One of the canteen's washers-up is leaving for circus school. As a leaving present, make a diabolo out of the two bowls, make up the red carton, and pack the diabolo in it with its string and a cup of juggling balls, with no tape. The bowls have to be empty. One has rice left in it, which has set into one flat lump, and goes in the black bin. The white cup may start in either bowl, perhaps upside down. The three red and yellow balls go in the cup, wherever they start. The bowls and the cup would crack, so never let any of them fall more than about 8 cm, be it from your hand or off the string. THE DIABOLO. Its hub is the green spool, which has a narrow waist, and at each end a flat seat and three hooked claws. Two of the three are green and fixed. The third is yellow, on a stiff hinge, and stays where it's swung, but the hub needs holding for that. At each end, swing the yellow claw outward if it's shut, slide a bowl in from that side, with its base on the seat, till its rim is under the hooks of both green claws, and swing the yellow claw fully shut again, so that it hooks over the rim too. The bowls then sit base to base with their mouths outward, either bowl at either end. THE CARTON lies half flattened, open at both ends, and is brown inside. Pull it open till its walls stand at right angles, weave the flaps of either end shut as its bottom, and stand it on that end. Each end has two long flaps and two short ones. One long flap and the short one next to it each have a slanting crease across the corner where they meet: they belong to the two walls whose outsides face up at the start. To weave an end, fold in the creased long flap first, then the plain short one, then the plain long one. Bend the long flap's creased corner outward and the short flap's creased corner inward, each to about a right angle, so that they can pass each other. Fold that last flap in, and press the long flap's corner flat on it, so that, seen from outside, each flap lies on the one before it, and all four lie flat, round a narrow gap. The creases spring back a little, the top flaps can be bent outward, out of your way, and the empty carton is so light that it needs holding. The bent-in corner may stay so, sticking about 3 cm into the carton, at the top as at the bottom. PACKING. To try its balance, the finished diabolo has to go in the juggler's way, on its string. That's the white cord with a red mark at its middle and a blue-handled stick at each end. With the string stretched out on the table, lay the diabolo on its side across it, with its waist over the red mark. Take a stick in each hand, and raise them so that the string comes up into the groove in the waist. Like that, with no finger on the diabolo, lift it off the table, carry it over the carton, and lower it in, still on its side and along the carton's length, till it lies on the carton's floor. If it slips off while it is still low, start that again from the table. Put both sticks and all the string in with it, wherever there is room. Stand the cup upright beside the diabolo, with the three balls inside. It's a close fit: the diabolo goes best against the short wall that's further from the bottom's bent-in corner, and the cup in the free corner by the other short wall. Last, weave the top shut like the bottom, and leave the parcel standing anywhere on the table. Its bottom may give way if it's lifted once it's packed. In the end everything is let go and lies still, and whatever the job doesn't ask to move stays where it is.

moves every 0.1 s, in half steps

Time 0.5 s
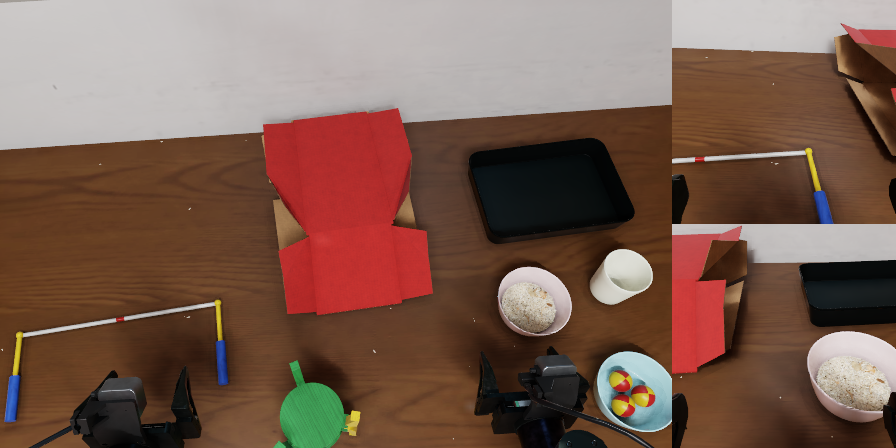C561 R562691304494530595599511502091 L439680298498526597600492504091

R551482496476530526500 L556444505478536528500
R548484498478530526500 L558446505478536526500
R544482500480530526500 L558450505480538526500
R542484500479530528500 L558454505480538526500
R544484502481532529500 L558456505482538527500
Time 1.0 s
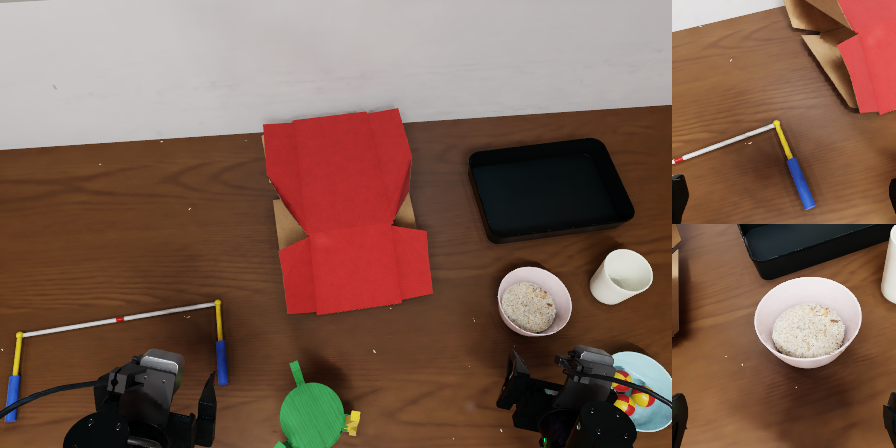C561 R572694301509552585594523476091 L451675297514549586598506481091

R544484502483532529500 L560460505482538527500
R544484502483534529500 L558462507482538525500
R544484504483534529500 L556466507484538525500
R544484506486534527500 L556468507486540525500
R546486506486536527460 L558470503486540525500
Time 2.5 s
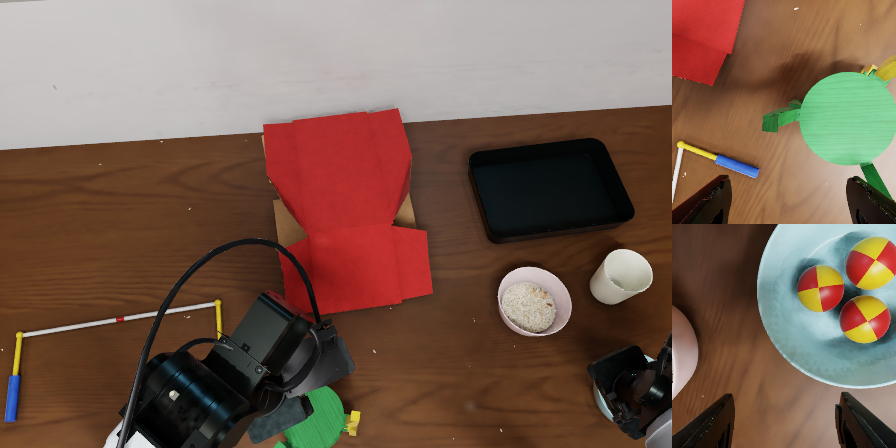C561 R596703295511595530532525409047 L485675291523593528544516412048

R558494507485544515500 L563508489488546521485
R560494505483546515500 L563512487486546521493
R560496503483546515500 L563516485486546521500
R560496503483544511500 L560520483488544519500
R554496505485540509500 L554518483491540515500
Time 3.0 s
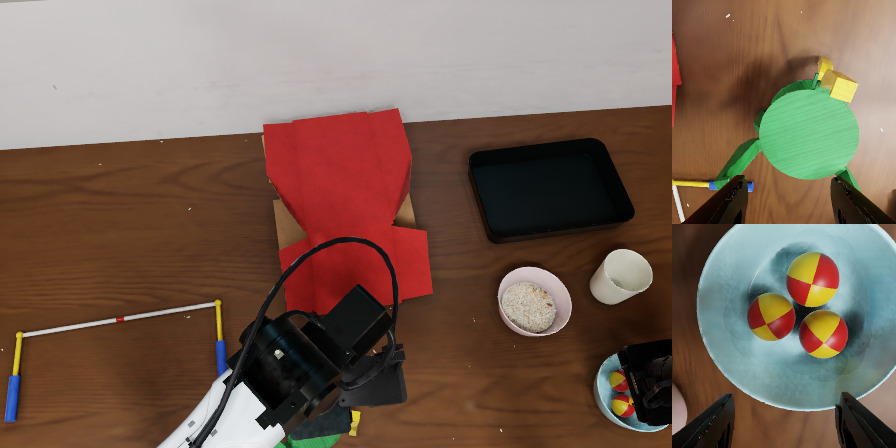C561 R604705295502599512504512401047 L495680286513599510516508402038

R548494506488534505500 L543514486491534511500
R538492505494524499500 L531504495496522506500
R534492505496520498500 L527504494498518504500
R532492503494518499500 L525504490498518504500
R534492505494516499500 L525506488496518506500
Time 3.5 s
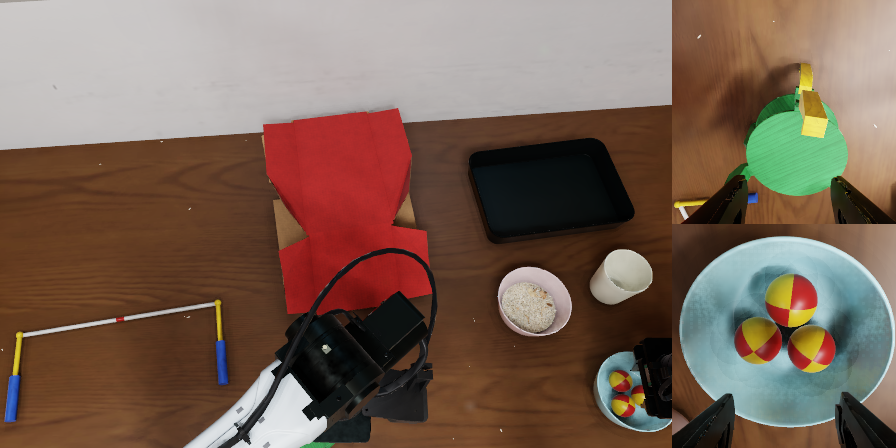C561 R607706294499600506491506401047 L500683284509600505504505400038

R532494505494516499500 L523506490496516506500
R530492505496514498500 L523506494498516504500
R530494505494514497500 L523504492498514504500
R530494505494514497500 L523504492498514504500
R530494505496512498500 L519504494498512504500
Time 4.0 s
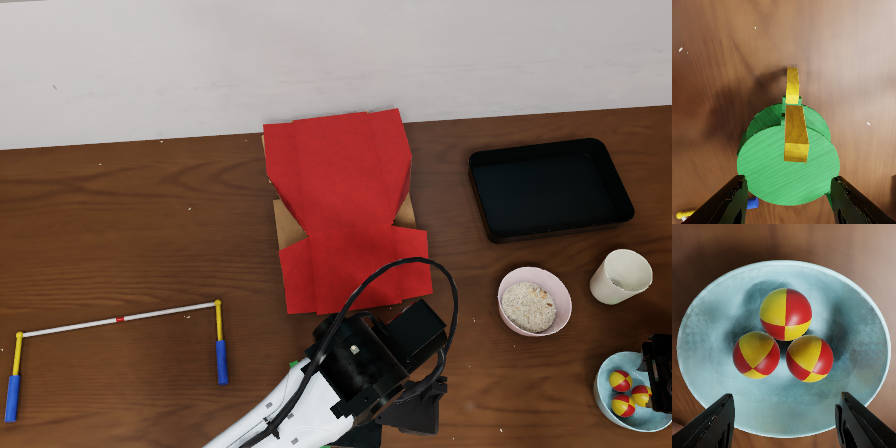C561 R610706295496600501483500401047 L503685282504600501495501400038

R526492504498510496500 L514500497500510502500
R522490504501506494500 L512498501500508500500
R520490506501504494500 L510496501502506498500
R520490506501504494500 L510496501
R520490504501504494500 L508496501
R520490506501504494500 L508496501
R520490506501504494500 L508496501
R520490506501504494500 L508496501
R520490506501504494500 L508496501
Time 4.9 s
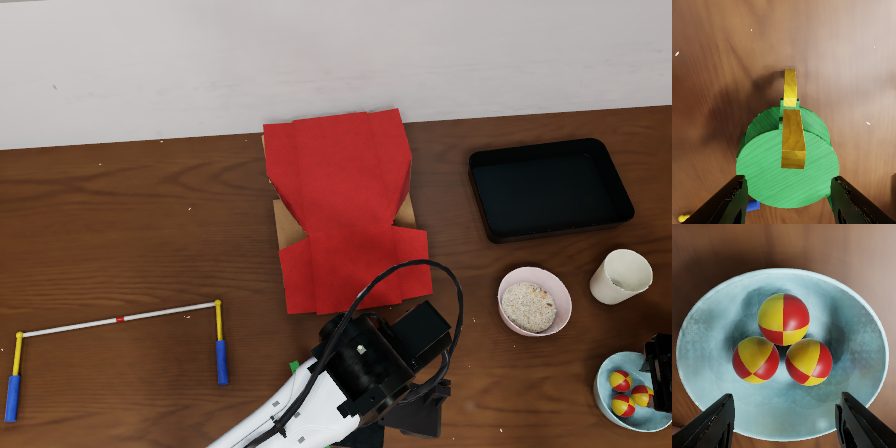C561 R610706295496600501481500402047 L503685282503600500494500400038

R518490506501504494500 L508496501
R516494503 L508496501
R510498501 L508496501
R508498499 L506498501
R506498501
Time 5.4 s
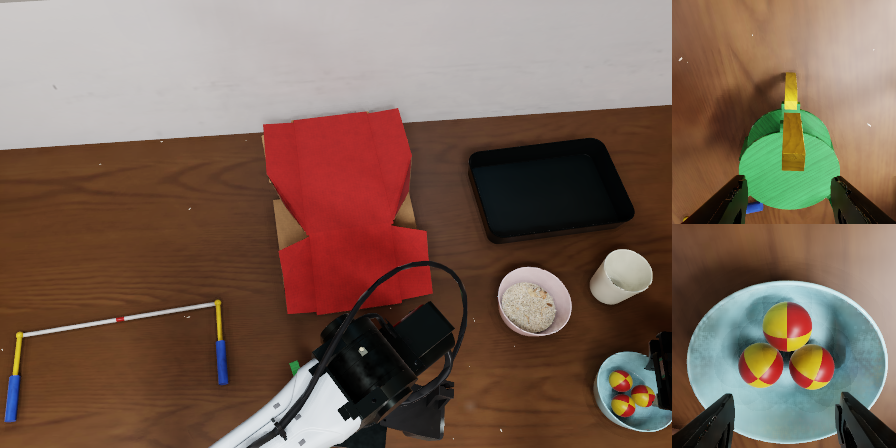C561 R612706295497600501480500402047 L504685282504600500492501400038

R506498501
R506498501
R506498501
R506498501
R506498501
R506498503
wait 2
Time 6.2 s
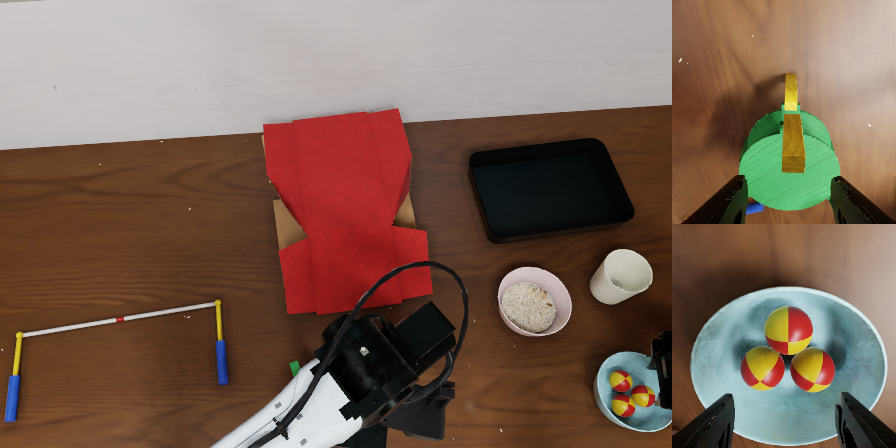C561 R612705295498600501480501402047 L504685282504600500492501400038

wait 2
R506524499 L502528498500502498500
R512542497 L502550496
R509548493498502502500 L495558490498504500500
R495554484494500505500 L487552487
R489554483494500505500 L491542491
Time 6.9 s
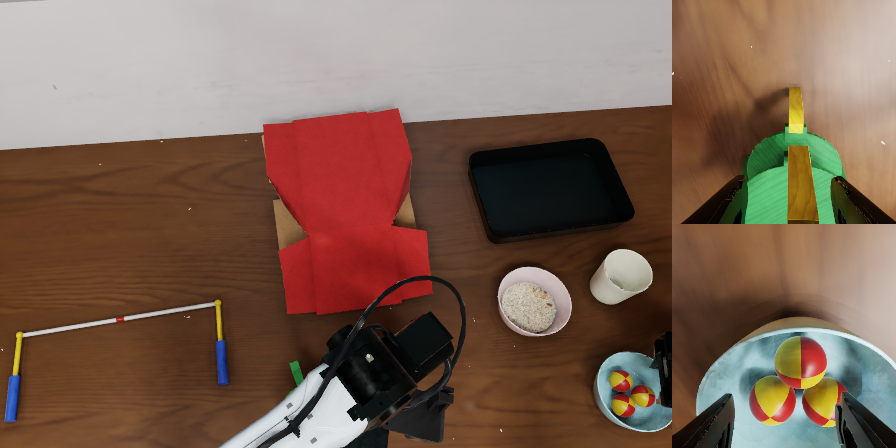C561 R616711297500600502478502403047 L505694282505600501490502400038

R489552485496500506500 L489536491
R487544483496500506500 L489528491
R487538483496498506500 L489518489
R485536485496498506500 L491508491
R483536485496498506500 L493504491
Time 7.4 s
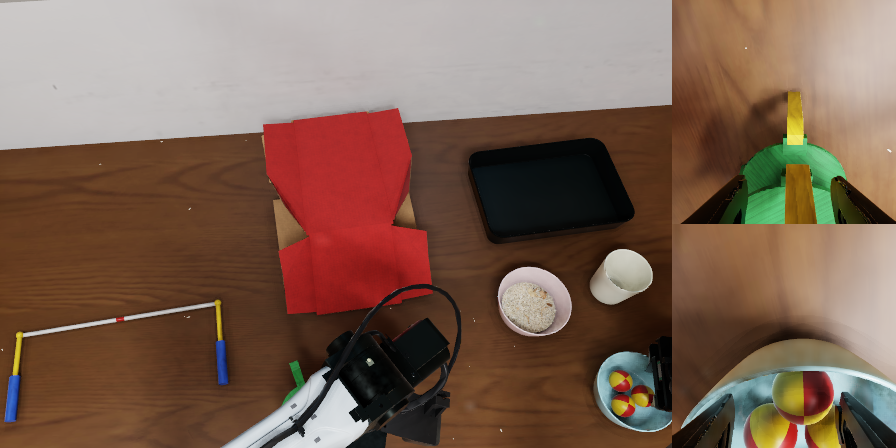C561 R617716297500600502477502403047 L505697282505600501490501401038

R483536485496498506500 L493504491
R483534485496498504500 L493504491
R483532487496498504500 L493504493
R483526485496498506500 L493504491
R483522487496496506500 L493504491
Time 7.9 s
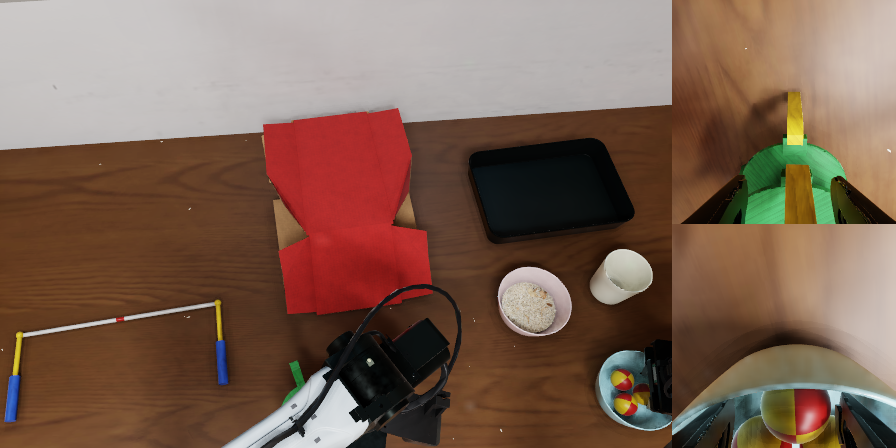C561 R617719296499600502477501403047 L505697282505600501490501401038

R483518487498496504500 L493504491
R485518487 L493504493
R483516487 L493504493
R485514487 L493500493
R485514487 L495498494
R485514487498498504500 L495498494
R485514489 L494498496
R485514487 L494498496
R485514489 L495498494
R485514487 L494498496
R485514487498498504500 L494498496
R485514489498498504500 L494498496
R485514487 L494498496
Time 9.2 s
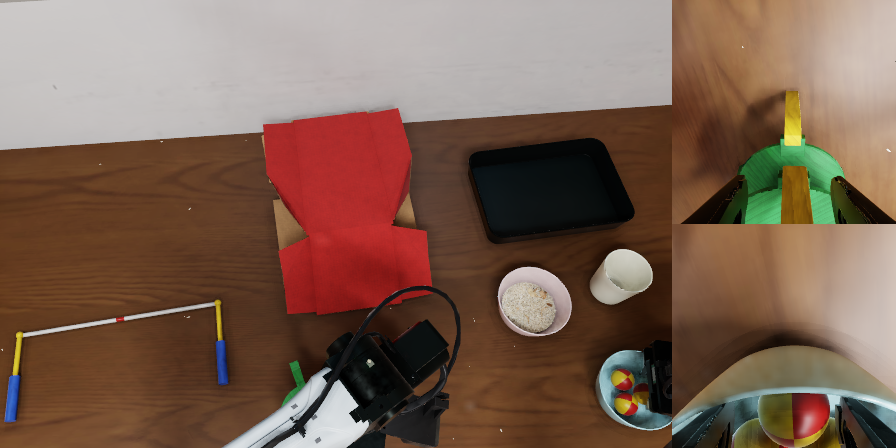C561 R617720296499600502477502403047 L505698282504600500490501401038

R485514487498498504500 L494498496
R485514487498498504500 L496496496
R485514487 L498494498
R485514487 L500494498
R487510491 L500496498
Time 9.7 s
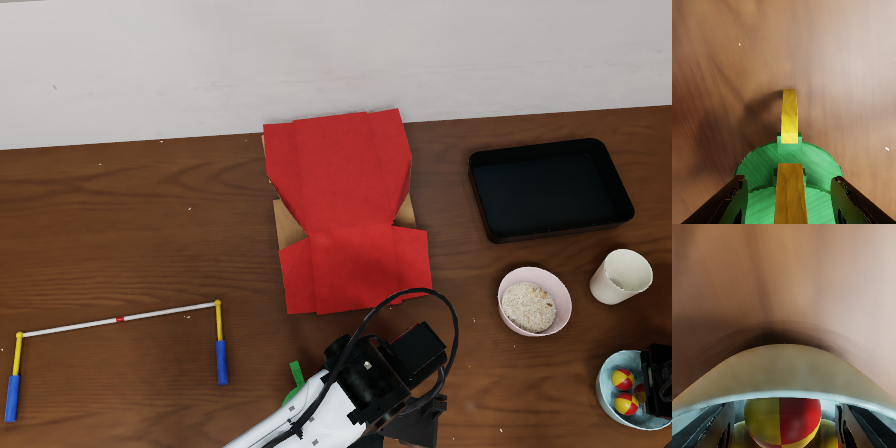C561 R615721295498600501477500403047 L504698281504600500490501401038

R492504495
hold
hold
hold
hold
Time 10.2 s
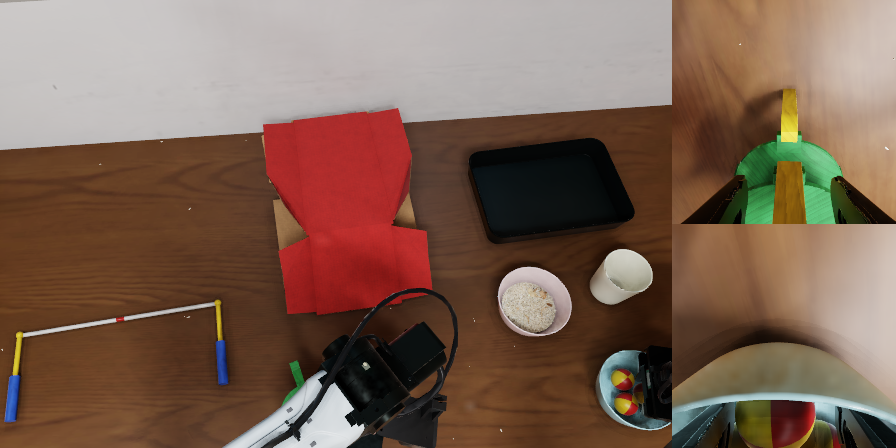C561 R615722294498600500477500403047 L504698281505600501490501401038

hold
hold
hold
R500498502500498500475 L500500500500500500462
R500498502500498500475 L500500500500500500462
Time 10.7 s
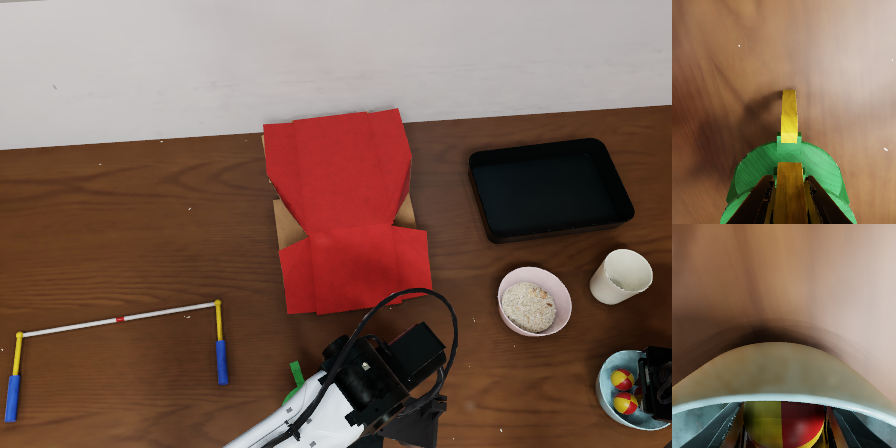C561 R615722294498600500478499402034 L504698281505600500490501401013

R500498502500500500488 L500500500500500500486
R500498502500500500490 L500500502500500500489
R500498502500500500490 L500500502500500500489
R500498504500500500490 L500500502500500500489
R500498502
R500498502
R500456502 L498472504500496496490
R500412502 L496444506499494492490
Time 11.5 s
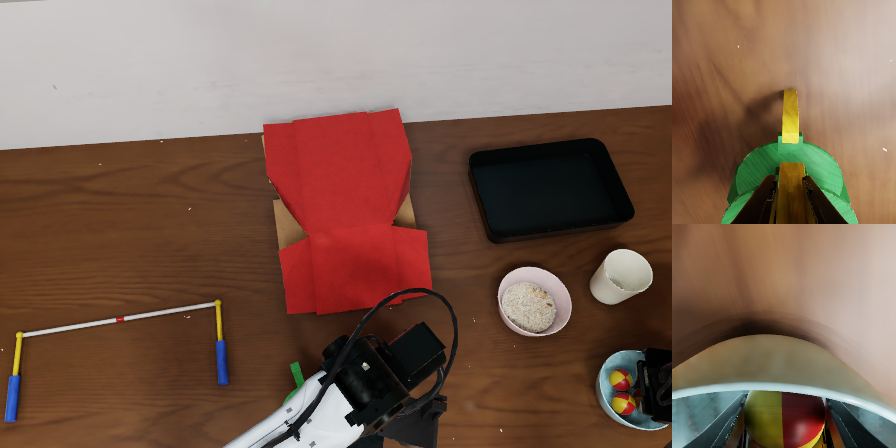C561 R613720292494600496478495403033 L504697280505600499490500401011

R512386519504498496490 L499436514500488480490
R532378545513494487490 L504436528505482468490
R530394547513492489490 L502448528503480468490
R524410552509486493490 L502462524501480470490
R523414564509482493490 L496474520496478472490
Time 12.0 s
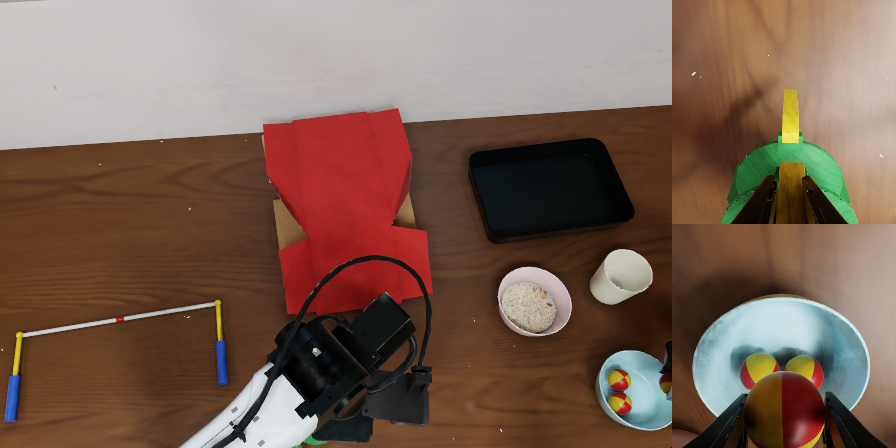C561 R615703295495600497480497402033 L504688285521598502499502400011

R522424572509478493490 L493480515494478473490
R515446582504472496490 L491482513496478472490
R513458587502470500490 L493482511497476470490
R510464589502468500490 L491484509497478470490
R506470593502466498490 L491484509497476470490
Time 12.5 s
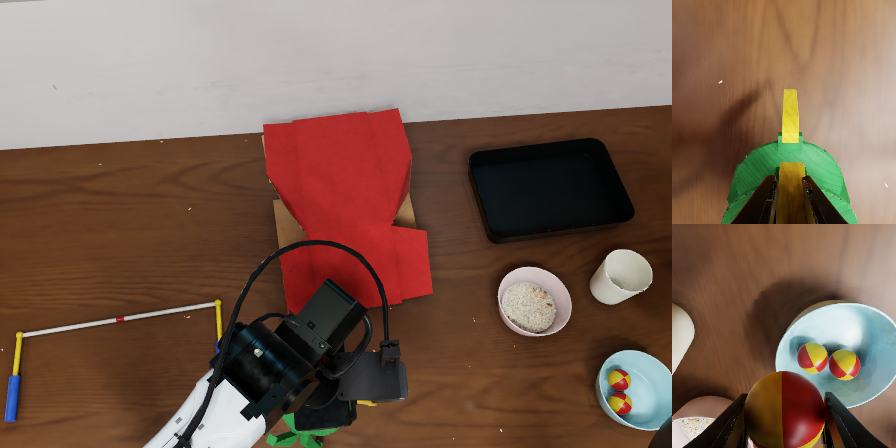C561 R620690310498600499498499400033 L502685289541591508513502401011

R498474596502464498490 L491486509497476468490
R494480590502466500490 L491488507496478472490
R488492589502464500490 L490488505499478470490
R484500591502462500490 L489490507501476466490
R481504581502466500490 L490492503498478472490
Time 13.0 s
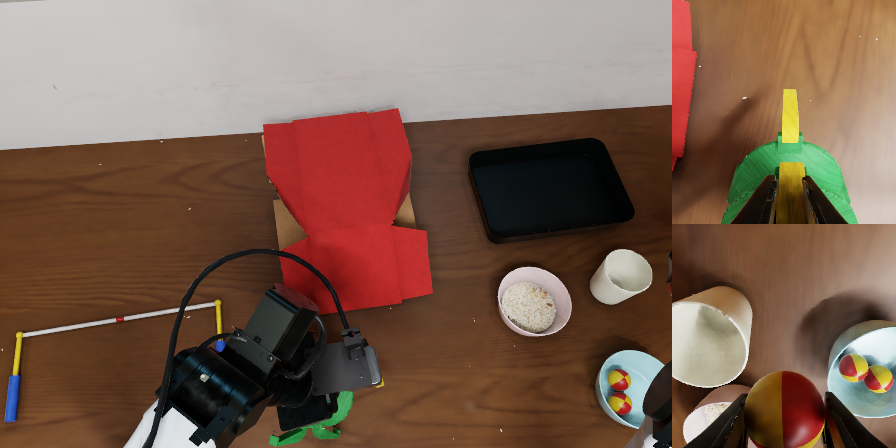C561 R619688326498600499520500402033 L500683292557580518527503404011

R475520578502466500490 L490494501496478472490
R474526574502468500490 L494496503498480472490
R472530570500470500490 L490498503498480472490
R475522554500476500490 L494498501496484480490
R483512533500486500490 L492502501498482474490
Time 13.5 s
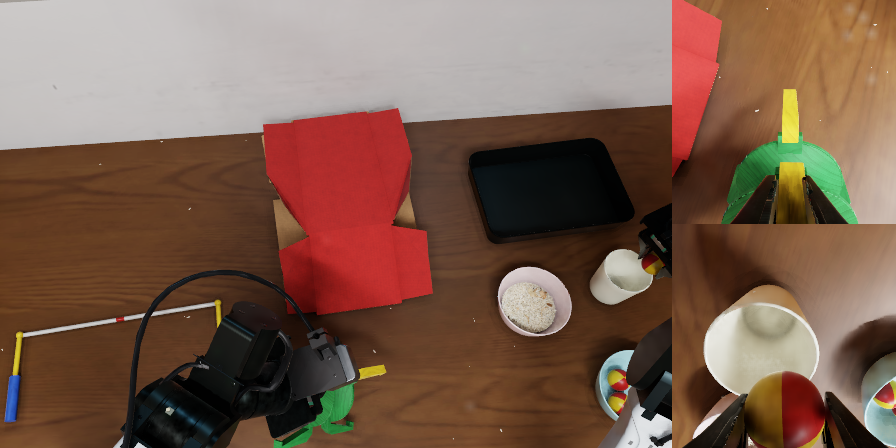C561 R616693336498600499536500407033 L498683293567569529538502407011

R492500519502492500490 L490506505505476466490
R495498516 L484516501505474464490
R495498516 L484520497501474468490
R493500513 L486522499498478472490
R493500513 L488520499496480476490
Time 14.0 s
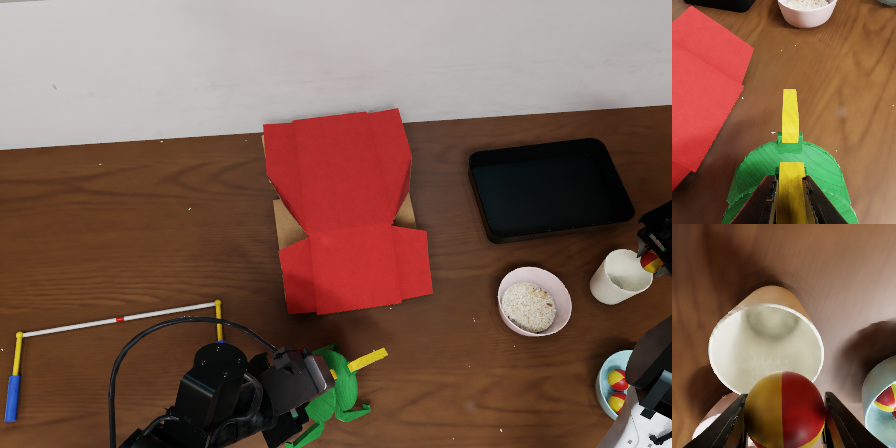C561 R616693337498600499538500407033 L496685295574550545550502414011

R493500513 L490516501498482480490
R493500513 L492514501498484480490
R493500513 L492514505500484482490
R493500513 L489514507499484484490
R493500513 L489510507497486490490
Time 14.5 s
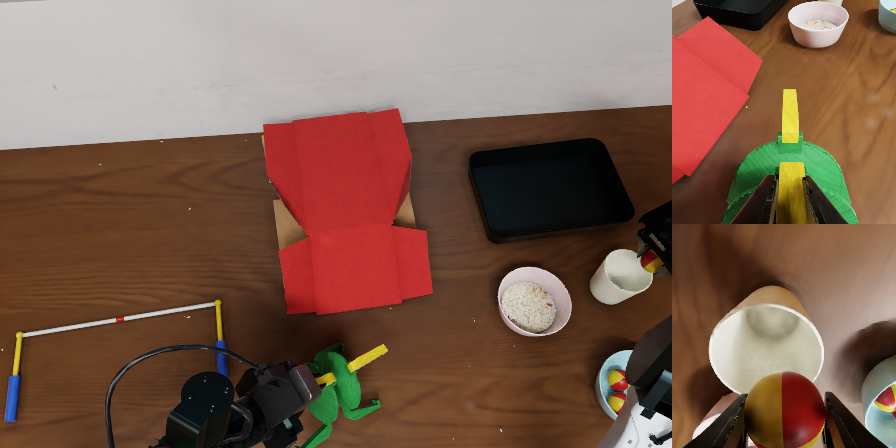C561 R616693337498600499538500407033 L496688294577539551556499417011

R493500513 L491504509494488496490
R493502513 L493498511496490498490
R493502513 L495496512498492498490
R493502513 L495496512498494498490
R493500513 L495496512498494498490
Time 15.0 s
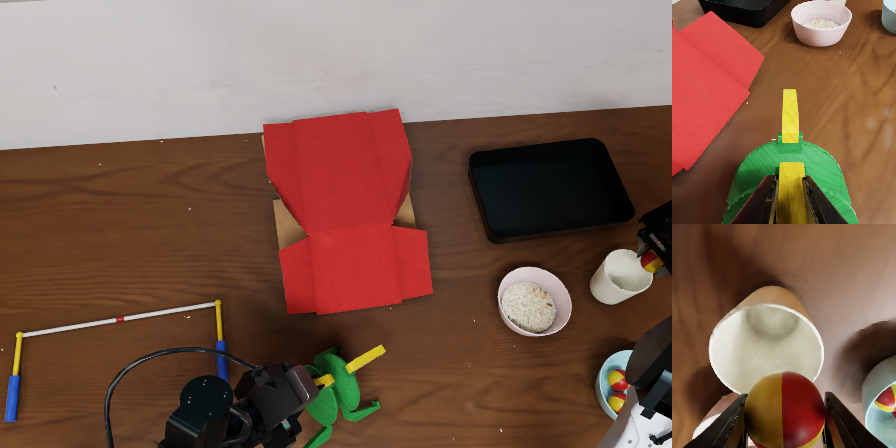C561 R616693337498600499538500407033 L495689294576539552557498418011

R493502513 L495496510498494498490
R493500513 L497496510498494498490
R493502513 L497496510498494498490
R493502513 L497496510498494498490
R493502513 L497496510498494498490
R493502513 L497496510
R493502513 L497496508
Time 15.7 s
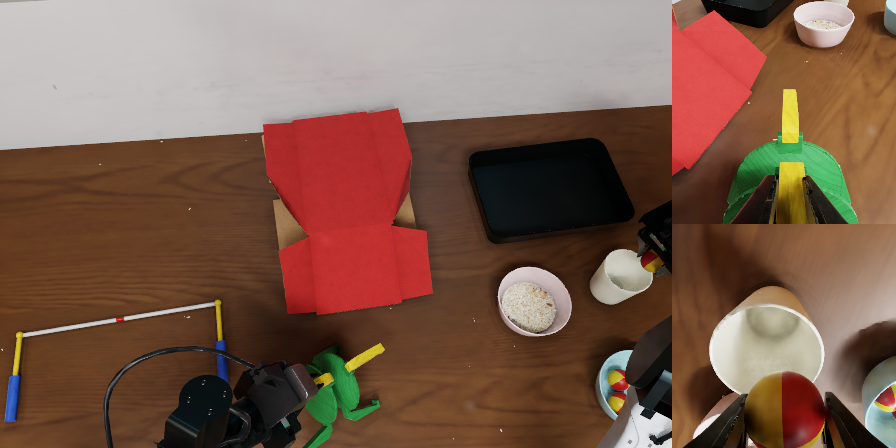C561 R616693337498600499538500407033 L495689294576539553558496419011

R493502513 L497498508
R493502511 L499498506
R493502507 L499498506
R494500503 L500498504
R496500502 L500498504
R496500502 L500498504
R496500502 L500498504
R496500502 L500498504
R496500502 L500498504
R496500502 L500498504
R496500502 L500498504
R496500502
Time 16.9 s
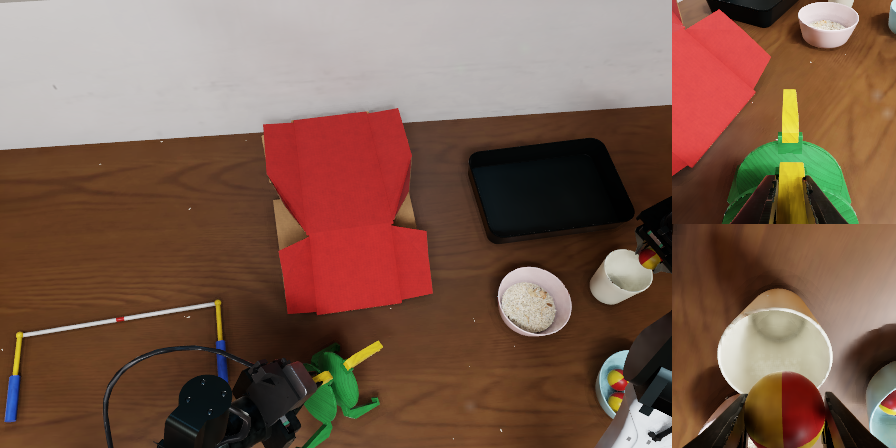C561 R616693338499600500539500408033 L495689295575539554559496420011

R496500502 L502498502
R496500502 L502496502
R496500502 L502494502
R496500502 L502494502
R494520503 L502508502
R492538505 L502522504
R488558503 L492536497498502502490
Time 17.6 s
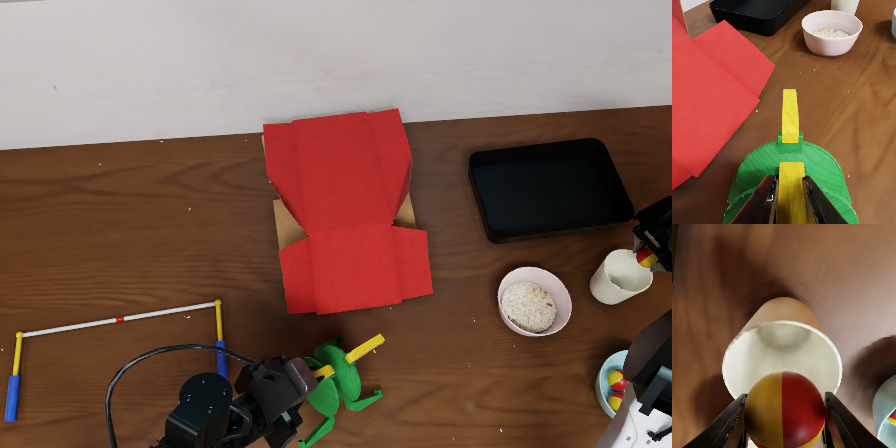C561 R616696340499600501539501408033 L495688297575537555560497420011

R482562496 L481556484491502507490
R484556497 L474552472491504509490
R486550495 L471544463491508509490
R491548493 L464552457489508515490
R491548491 L462554457488506517490
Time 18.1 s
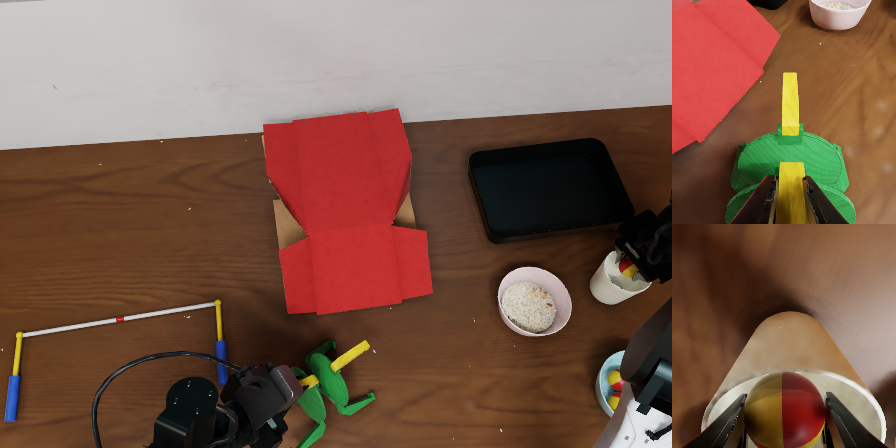C561 R615708341499600501540501408033 L489694294573542554561496421012

R491532489 L473548464484506525490
R491518489 L482540470479506528490
R493508491498502502514 L495524484477506532490
R493506493498502502508 L503516490477506534490
R493476493502502500500 L507514493477506536490
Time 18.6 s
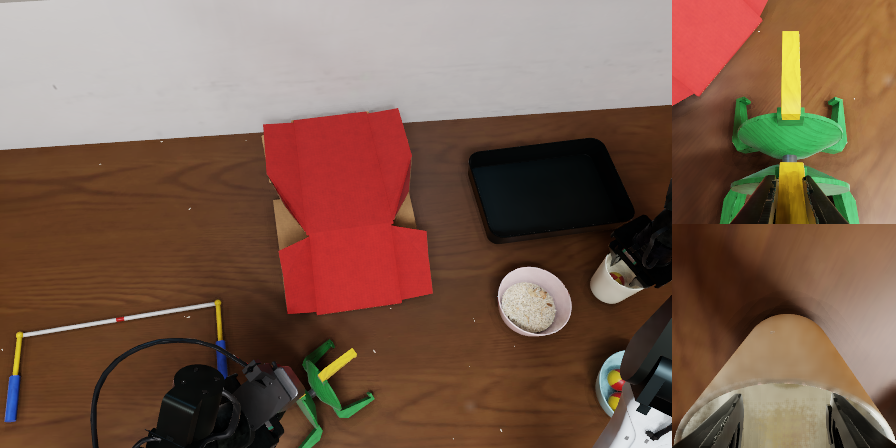C561 R615710340499600500540500408039 L485697291563562547562496422012

R495446494504502498500 L507516493477506536490
R494446496 L503522488481504529490
R501420506512502495500 L501524488481504529490
R503396510517502493500 L497526486475504534490
R503404510517502491500 L497526486479504528490
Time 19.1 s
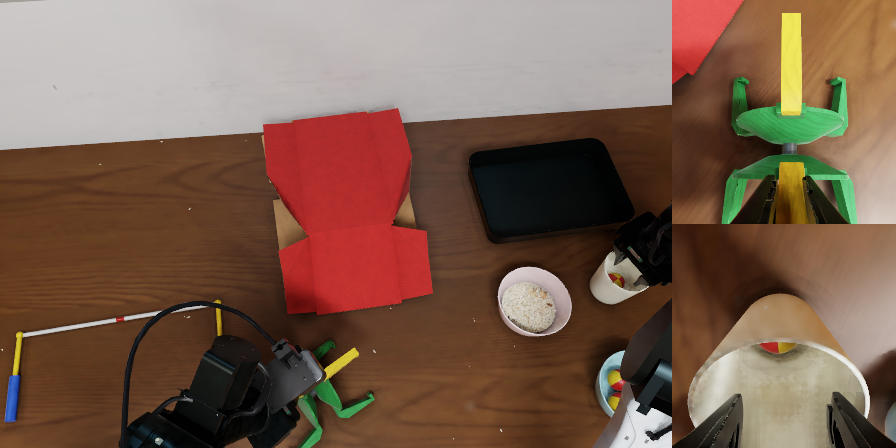C561 R614704339498600498540499408039 L487697292552577538562497421012

R497402492517500491507 L499526486479504528490
R487404467513498493507 L497528484475502532490
R488420471510498495500 L497526486479502528490
R480440450504496498500 L497526486482502527490
R474466430496492502500 L494528481479502528490
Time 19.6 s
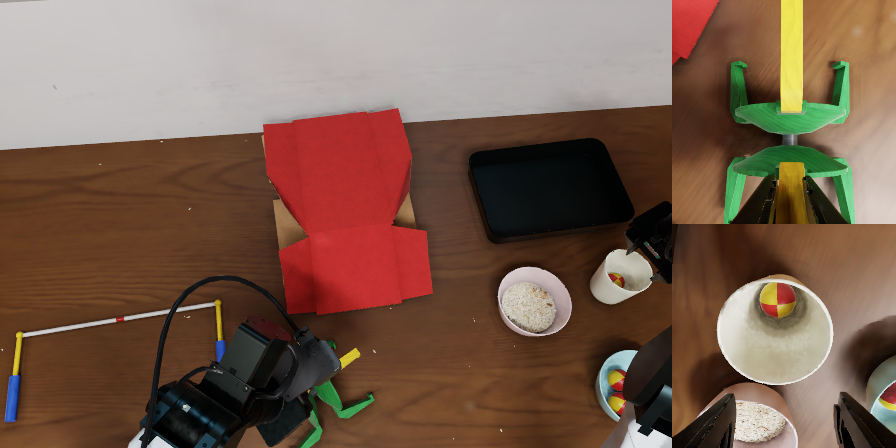C561 R612692335500600502542502409046 L487697292541586530561499421012

R469474413494490503500 L495526484478502528490
R472476409494486503500 L495526484482500523490
R476480406494484503500 L494526481487500515490
R482488404492484505500 L492528479489502511490
R488500403489482507500 L492528479489502511490
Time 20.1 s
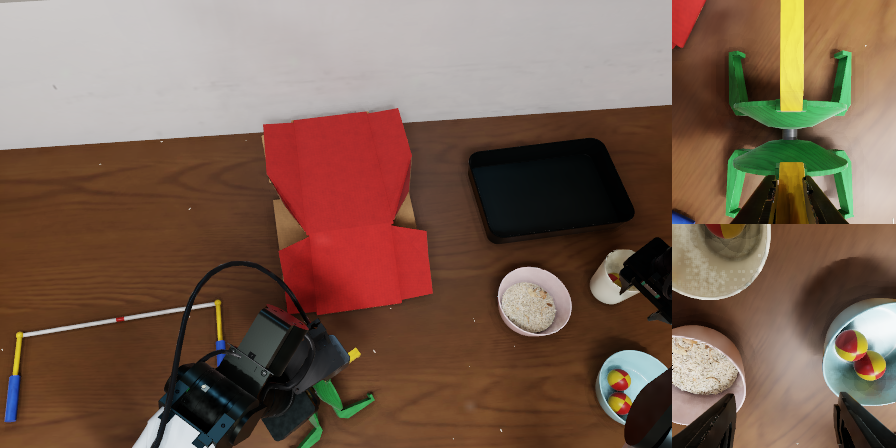C561 R606691318496600495551497414046 L488697293535590526562499421012

R492510403489478509500 L492528477489502511490
R492514405489476509500 L492528477489502511490
R496524409489474511500 L492528477489502511490
R501528416491474513500 L490528477489502511490
R504530426493474513500 L490528477489502509490
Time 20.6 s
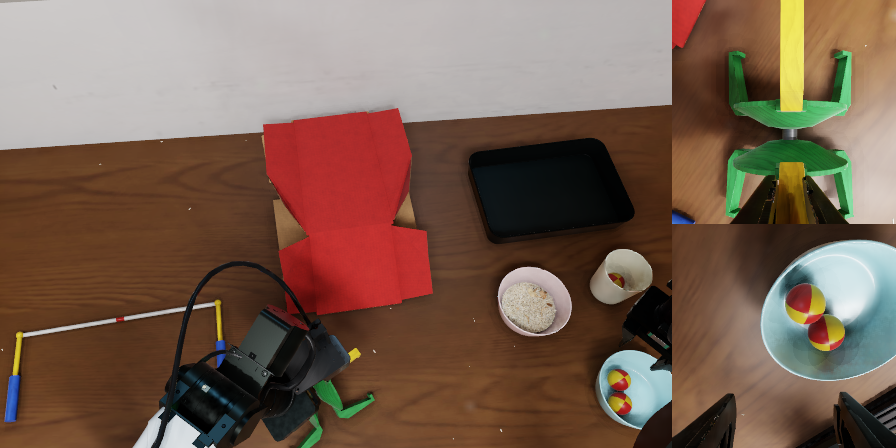C561 R605697301488598483563495422046 L488697293535590526562499421012

R504518450497482508500 L490528477489502509490
R509518467499484506500 L490528477487502511490
R512520477500486504500 L490528477487502511490
R514526477497488506500 L492528479489502509490
R512530477495490508500 L492528479489502509490
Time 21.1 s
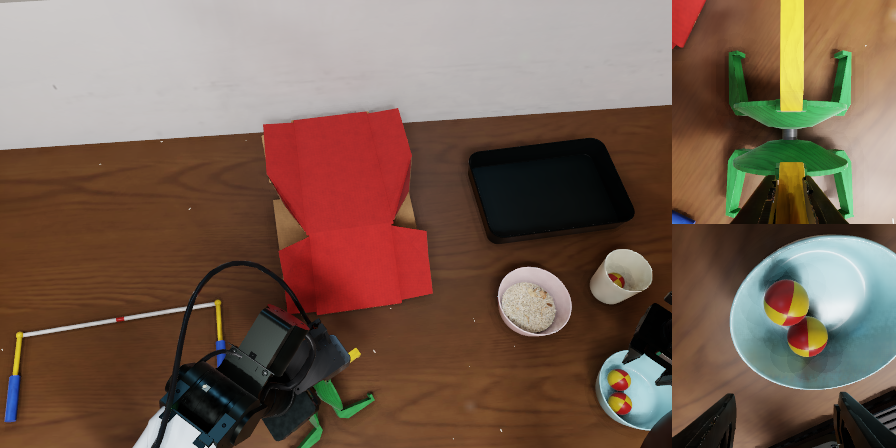C561 R607700298486597482570497429046 L488697293535590526562499421012

R510534477493492507500 L490528477489502511490
R508532477491494507500 L490528477489502509490
R506528476494494505500 L490528477487502509490
R506528476494496505500 L490528477489502509490
R508526477494496505500 L490528477489502509490
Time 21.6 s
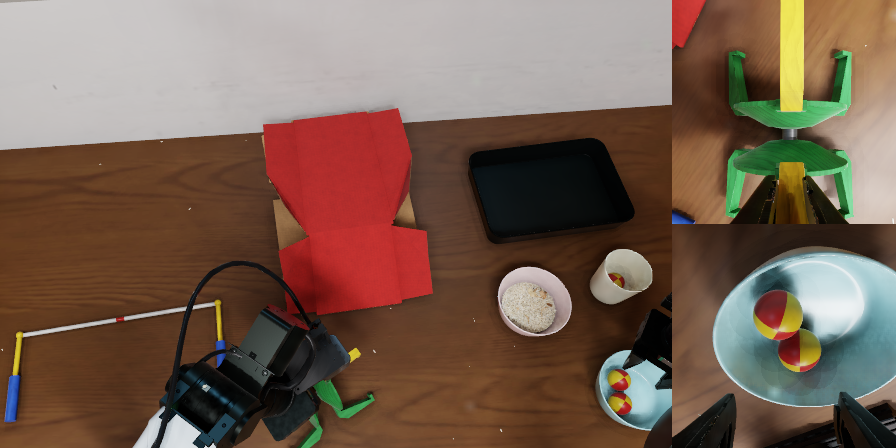C561 R609704297483596480574499433046 L488697293535590526562499421012

R506524476492498505500 L490528477489502511490
R504520478494498503500 L490528477487502511490
R504514482 L490528477489502509490
R502512482 L492528479489502509490
R502510482 L490528477489502509490
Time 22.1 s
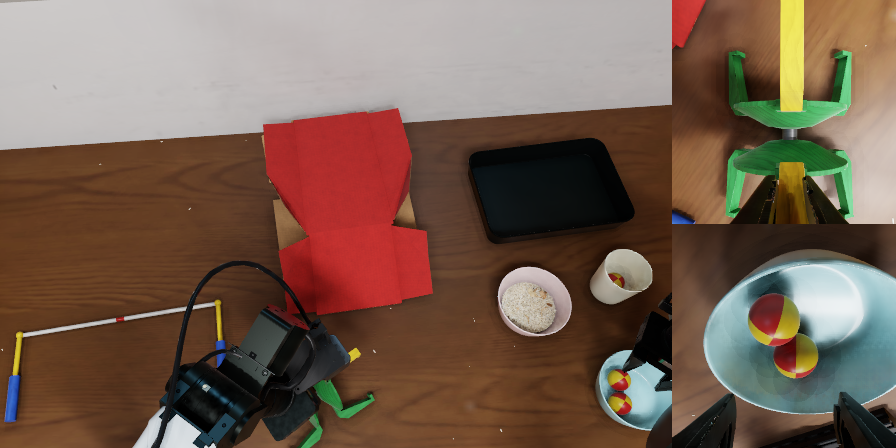C561 R609705296482596478576499435046 L488697293535590526562499421012

R502510480494502501500 L490528477489502509490
R502510480494504501500 L490528477489502511490
R502510482494504499500 L490528477487502509490
R502510482 L490528477489502509490
R502510482 L490528477489502509490
R502510482 L490528477489502511490
R500510482 L490528477489502509490
R500510482 L490528477489502509490
R500510482 L490528477489502509490
R500510482 L490528477489502509490
R500510482 L490528477489502511490
R501508484 L492528479489502509490
R503504490 L492526479489502509490
R503500494 L492526479489502509490
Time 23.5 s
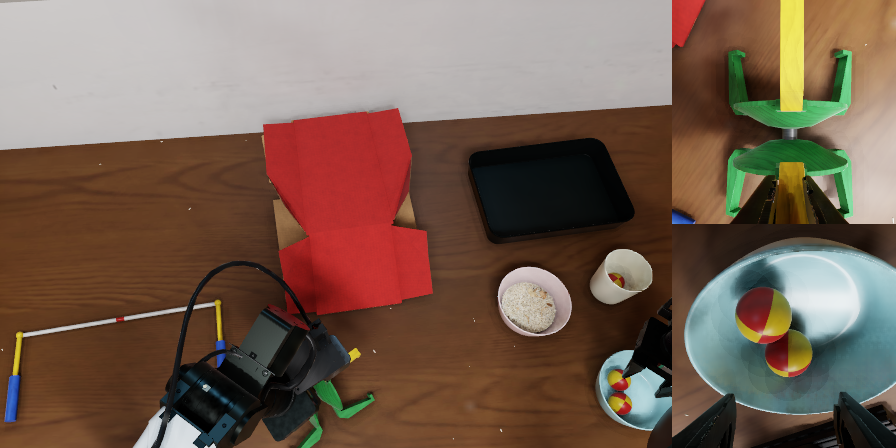C561 R610707294482595476575498434046 L487697293534590526562499421012

L492526479489502509490
L494526481489502507490
L494526481489502507490
L494526481489502507490
R495524492504504496500 L492526481489502509490
R489542485508506495500 L492526481489502509490
R486532481508506497500 L494526481489502507490
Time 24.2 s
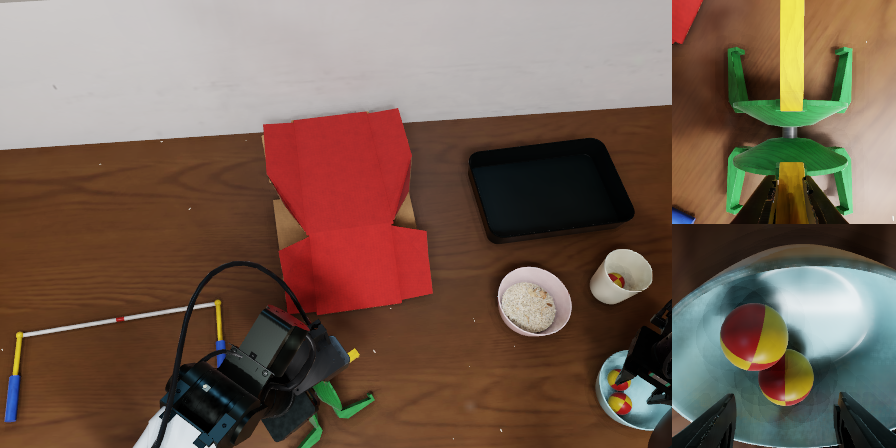C561 R609714292482596477574498433046 L487697292534591526562499421012

R489516487508504495500 L494526481489502507490
R496508500511504493500 L494526481489502507490
R494510499510502495500 L494526481489502507490
R494506499508502497500 L494526481489502507490
R496500502506502497500 L492526481489502509490
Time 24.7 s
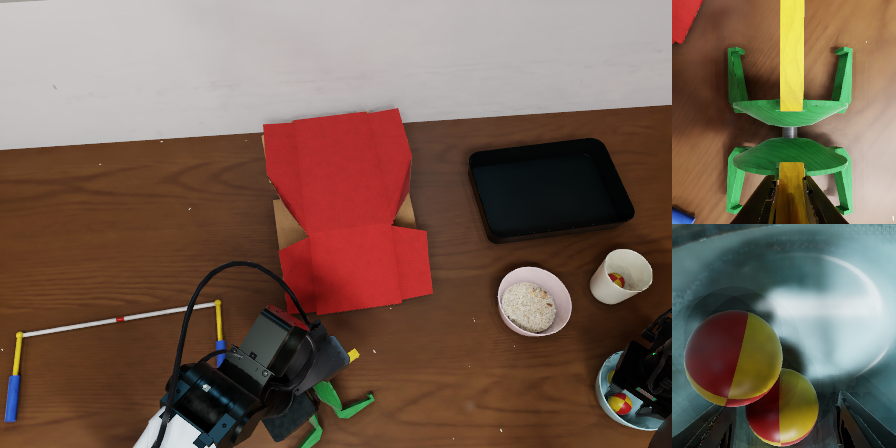C561 R607719290484596479573497432046 L487697292534591526562499421012

R499498506506502497500 L492526481489502509490
R499500506508500497500 L494526481491502507490
R498502504506500499500 L494526481491502507490
R496504504 L494526479489502507490
R497500506506500499500 L494526479489502507490
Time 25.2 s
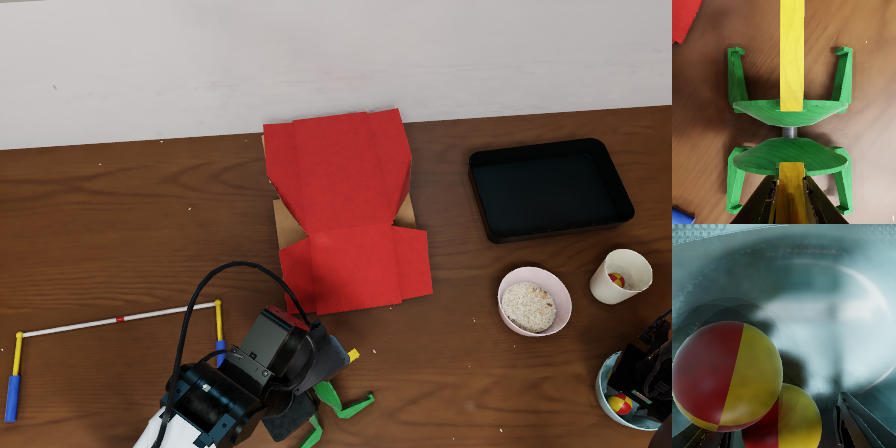C561 R607722290485597480573497431046 L487697292534591526562499421012

R498498504 L494526479489502507490
R498494504 L494526479489502507490
R497492506 L494526479489502507490
R497492506 L492526479489502509490
R497492506 L492526479489502509490
R497492506 L494526481489502507490
R497492506 L494526481491502507490
R497492506 L494526481489502507490
R500492504 L494526479489502507490
R500492504 L494526479489502507490
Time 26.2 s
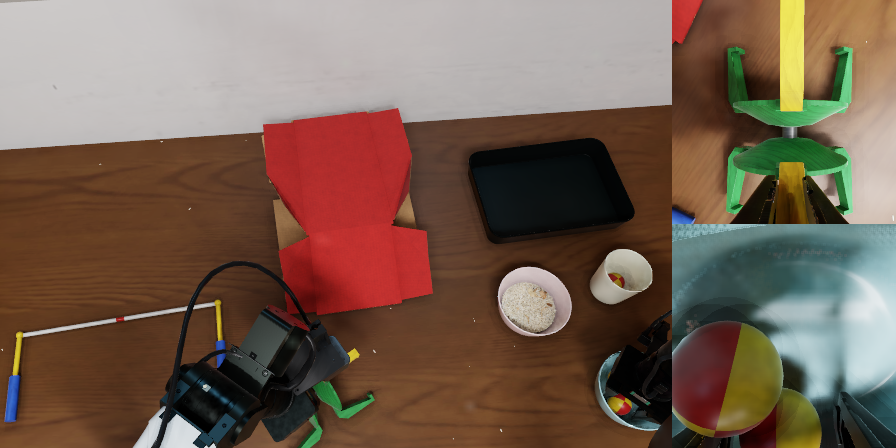C561 R607722289485597480573497431046 L487697292534591526562499421012

R500494504 L494526479489502507490
R500494504 L492526479489502507490
R500494504 L492526481489502507490
R499494506 L492526481489502509490
R501494506 L492526481489502509490
R501494506 L494526481491502507490
R501494506 L494526481491502507490
R501494506 L494526479489502507490
R501494506 L494526479489502507490
R501494506 L494526479489502507490
R502494504 L494526479489502507490
R502496504 L494526479489502507490
L494526479489502507490
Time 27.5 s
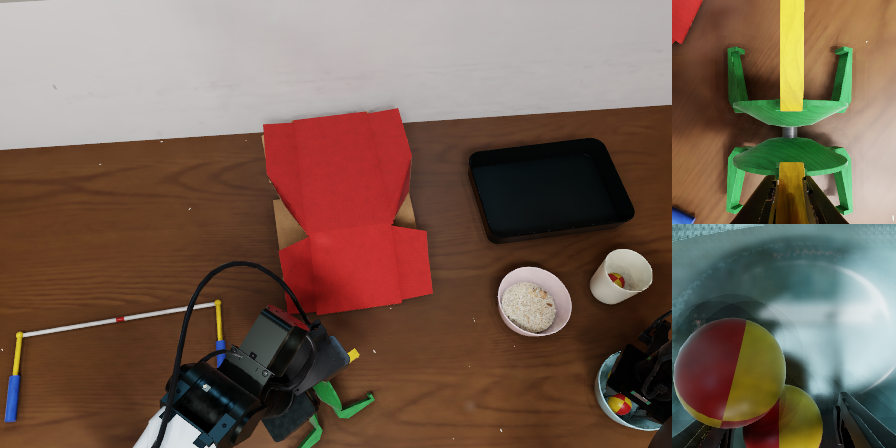C561 R607722290485597482572498431046 L487697292534591526562499421012

L492526479489502507490
L492526481489502509490
R502498502500500500477 L493522483491502507519
R502498502500500500477 L497516488494502505519
R502498502500500500488 L499510492496502504514
R502498502500500498490 L500500496500500500500
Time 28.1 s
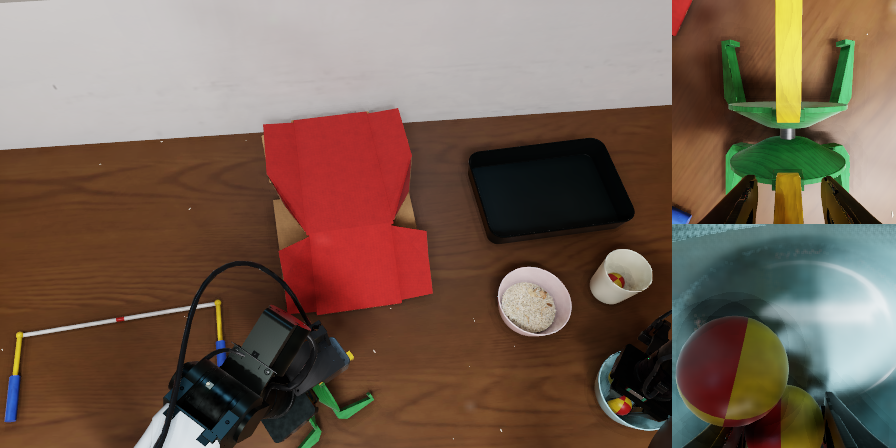C561 R607722290485597482572498431033 L487698292533592524562498421029

R505470506500500498490 L502496498
R507440509500500500490 L502494500502500498500
R515416517 L504490502
R518408524509498493490 L504492502
R510408519511494493490 L504492502
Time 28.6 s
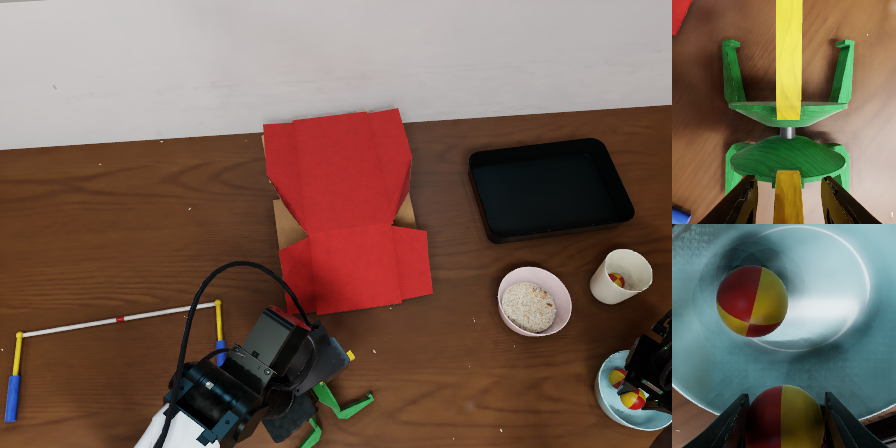C561 R607709290484597481573498431033 L487698292533592524562498421029

R503412514509494493490 L504492502
R503412536513484491490 L491456493
R503410556517474487490 L479420486
R507432579519470488490 L502404498504496494500
R508452591517470489490 L531404517505492490500
